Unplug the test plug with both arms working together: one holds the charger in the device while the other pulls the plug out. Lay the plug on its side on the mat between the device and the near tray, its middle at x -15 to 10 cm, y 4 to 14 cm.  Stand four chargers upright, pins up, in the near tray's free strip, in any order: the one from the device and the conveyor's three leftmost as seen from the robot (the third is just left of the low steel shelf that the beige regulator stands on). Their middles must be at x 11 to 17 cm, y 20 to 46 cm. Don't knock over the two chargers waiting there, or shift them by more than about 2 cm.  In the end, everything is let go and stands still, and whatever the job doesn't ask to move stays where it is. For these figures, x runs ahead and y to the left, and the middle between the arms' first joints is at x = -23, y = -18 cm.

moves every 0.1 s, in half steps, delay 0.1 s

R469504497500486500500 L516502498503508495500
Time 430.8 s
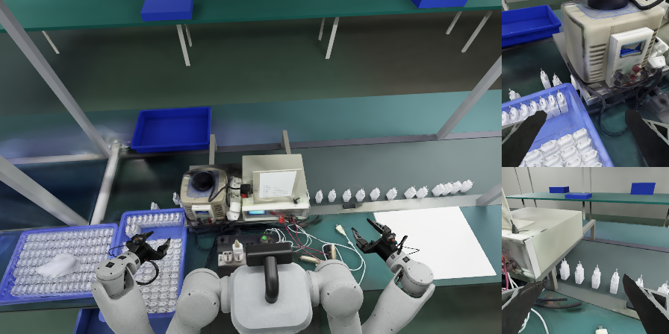C555 R603757359458529586590503543082e579765250 L404756347526561575594500467083e424755240

R438506491502474500500 L530504497505516493500
R399512487502458502492e524468474 L548508495508524489492e505486481
R374514483502448502492e540458472 L564508492512532484492e503480477
R367522480498446500490 L571516487511536482490
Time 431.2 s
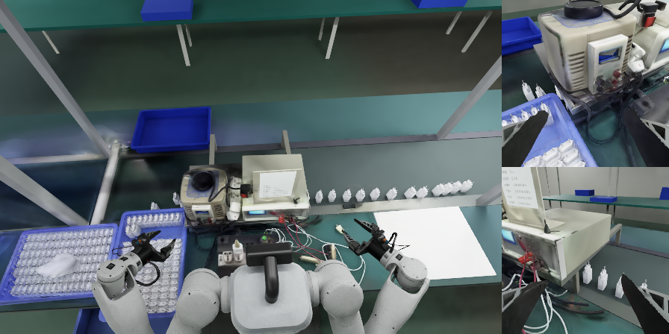C555 R588758358440527575579502562077e582762248 L412756346541554573588497453078e425755239

R365518478500444500493 L575514486511538480494
R365516480502444500491e561472515 L577510488513538480492e489484494
R363514481502442502494e577466527 L577510490515538481494e479476493
R365520476498442500491 L577516488509540482491
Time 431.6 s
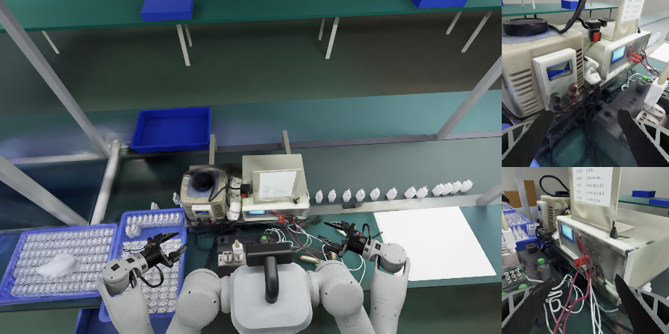C555 R561761354416527547549501587065e592757250 L428758344566540563571493430067e424753238

R365518478500444500494 L577514488511540480494
R365514480504444501491e581482593 L577510490513540482491
R365512478504442501494e585474618 L577508490513540482494e457480521
R370518472500458500495 L578508492515540481492e445472527
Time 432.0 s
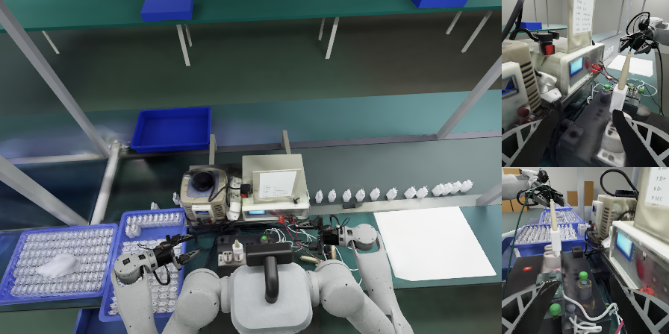C555 R533765350404526510510500599054e606754264 L445760342586524544547493412057e420753241

R372514473500474500500 L577516486509540482494
R371512467500486502500 L567512490510536484493
R378508468502494502500 L558506493512532486495e454488546
R404504470 L542502496509522491500e453474536
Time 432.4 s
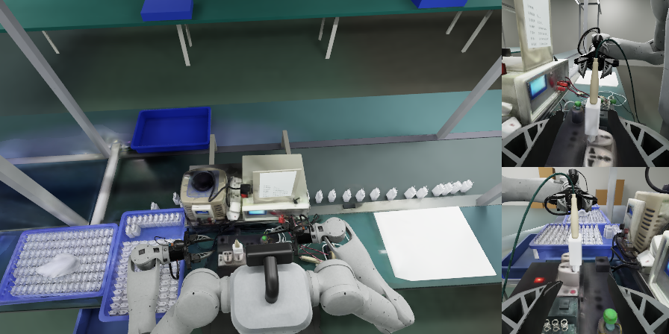C555 R508769345404527495495500600051e610757279 L459762339597510521521498402048e411751248

R432500478 L529508493503516495500
R466500489 L516504498502508498500
R489496496 L504500501e489492508
Le490490504
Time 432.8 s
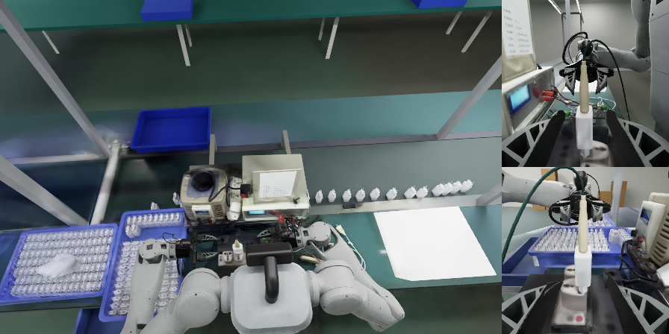C555 R496769341404526494494500600051e606761281 L464762339599505512512500401047e406748253

hold
hold
hold
R476506500 L523502503
R451514495 L547504503
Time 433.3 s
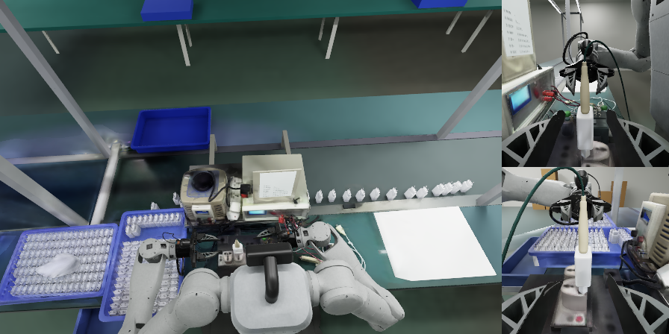C555 R495770341404526494494500600051e605762282 L465763339599506512512500401047e405747253

R436516490 L561502503e481482511
R434518490 L565502504e476478516
R440514491 L560506497
R446514490 L552504498
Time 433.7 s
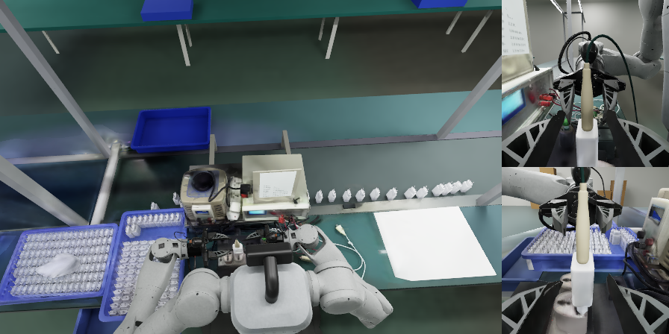C555 R483773340404526494494500600051e600768285 L477763340599505513513500401047e403745255

R469508495498498500460 L529500502500502498460
R490502498498498500460 L510498500500502498460
R500500500500500500463 L500498500500500500467e489488506
R500502498500500500478 L500498500500500500486e489486506
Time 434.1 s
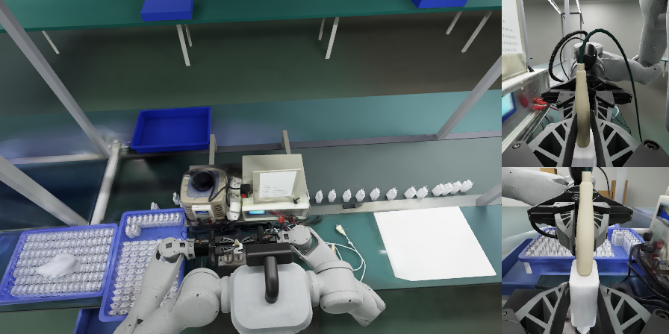C555 R478774340404526494494500600023e596770287 L482764340599505512512500401014e403746256

R499502496500500500478 L500500500500500500487
R500502498500500500478 L500500500500500500487
hold
L500486500
L500474500
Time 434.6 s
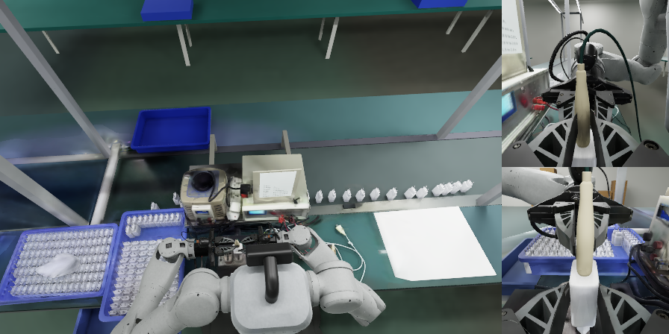C555 R478774340404526494494500600023e596770287 L482764340599505512512499401014e402744256

L500458500
L500452500
L500474500
L500494500
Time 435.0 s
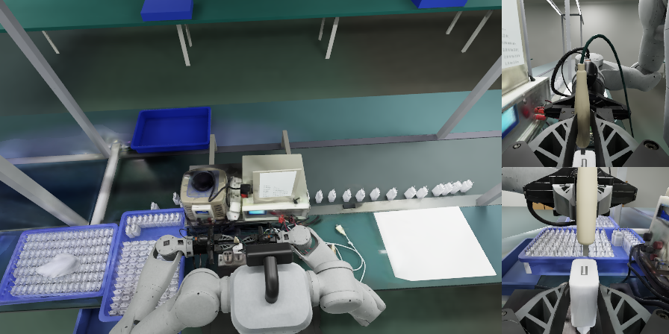C555 R478774340404526494494500600023e596770287 L482756340599505512512500401014e401743256

hold
hold
L476518502502504516490
L452536503507508529490
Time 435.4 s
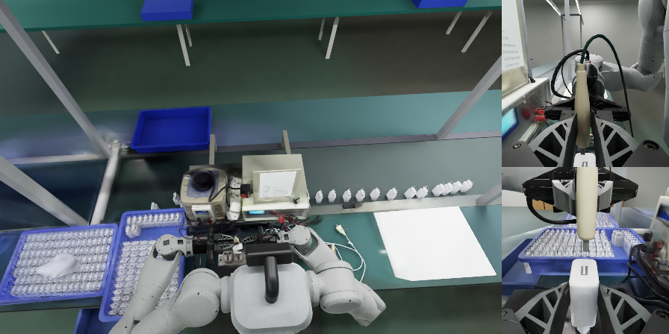C555 R478774340404526494494500600023e596770287 L481756340599507511511500401014e400742256

L422556508509512547490
L403568511511516559490e459438537
R500488498 L393572515514518565490e459432539
R500476498 L392574511512518565490
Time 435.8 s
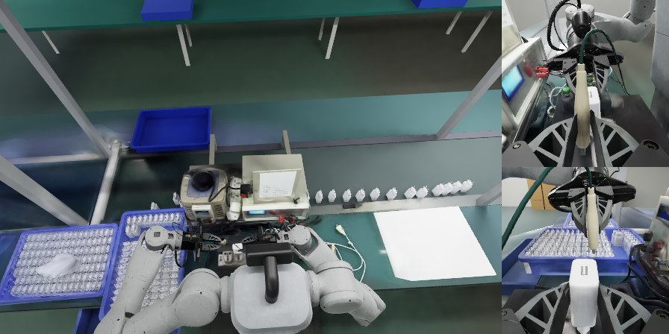C555 R478774340404526494494500600023e596770287 L464768342592540504500510401014e395734261

R500464500 L398574510512516563490
R498452498 L403572511514516563490
R494448499529490506490 L418576509513522559490e481450531
R490462500555482504490 L434580506513528557490e480446538
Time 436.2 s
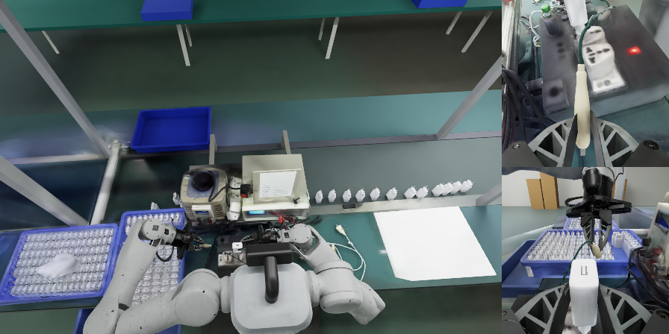C555 R478769339404526494493497600023e596770289 L443784344564577501482516403014e390726267

R490478500581474502490 L451588497510540553490
R490486500598470503490 L465588499511548545490
R490490500600468503490 L478594499509550543490
R488490500600468503490 L483598497509548545490
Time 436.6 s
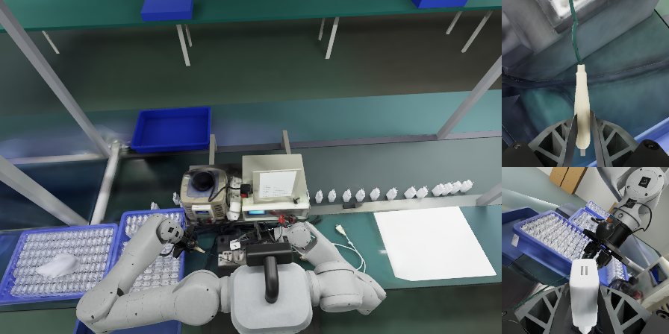C555 R476765339405529492476441577023e598769296 L433802347531595497451514414014e387715278

R488490502602468504490e493502521 L488594488509548543490
R488490500602468504490e488506512 L493592479506546540490
R484490500600468505490 L503570465501526522490
R484490500600466505490 L508548450495510505490
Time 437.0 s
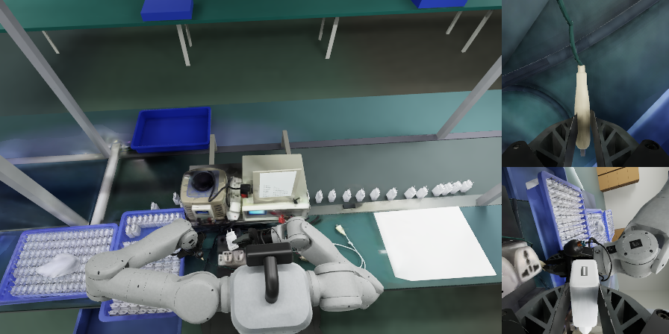C555 R474765339406533493466406509023e597769300 L430820346502600500426502433014e388706297

R484494500598462507490 L506530461
R484496500596462505490 L504520473
R484500504598462505490e516476552 L503510483500500500520
R483500505606460504490e550440589 L502504490500500500520
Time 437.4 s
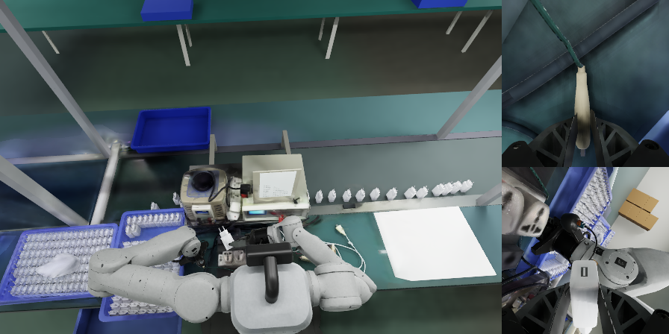C555 R470765340406534494476423441023e593770303 L430825340501600499424500435015e388706300

R486508502613456501490e557422605 L501502496500500500516e504488514
R485508496615452500490e543424595 Le505486517
R491510497591462498490e525442569
R495506497561474499490
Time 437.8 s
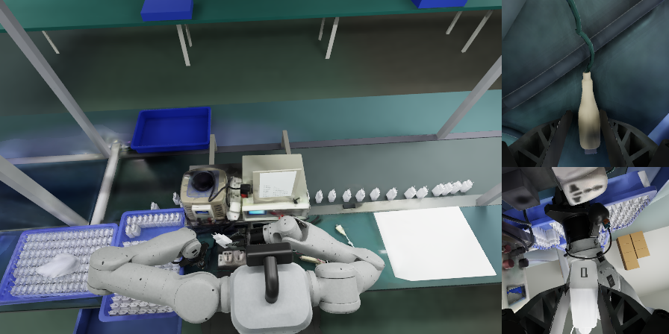C555 R467766341407536495498481402023e601760317 L431826339501600499424500435032e388705301

R498500500526488500490
R500498500506496499490
hold
hold
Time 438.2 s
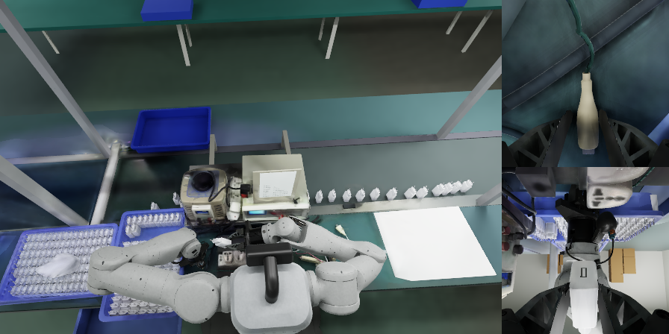C555 R466766341408538494506500400023e602756322 L431826339501600499424500435032e388705301

hold
hold
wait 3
L502468500500500498500
L502436500497498496500
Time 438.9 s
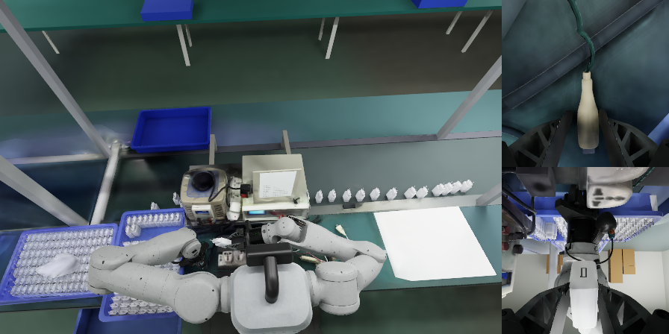C555 R466766341408538494507500400023e602756322 L430825339501600498424499435032e388706298

L507414509496476476500
L512408512491456457500
L513408520492444449500
L509408521490446451500
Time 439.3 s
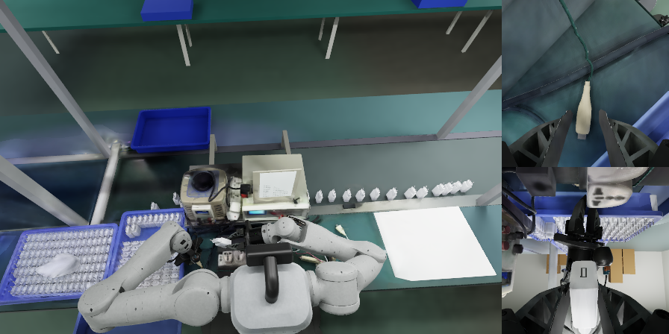C555 R466766341408538494507500400023e602756322 L432809337521597491438506422032e387718276

L506412511488448451505e519534442
L503412508487448453505e517516451
L502418500483448454505
L506418501484450452500
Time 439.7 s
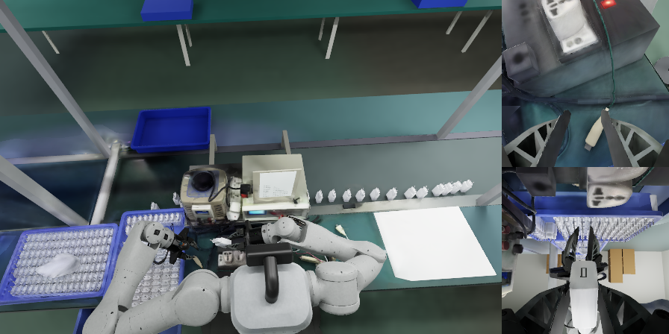C555 R466766341408538494507500400023e602756322 L435789339556583497475513404036e392727263

L512410502486456450500
L517402503488464449500e513492464
L529390504491480445500e500474484
L540388498491494443500
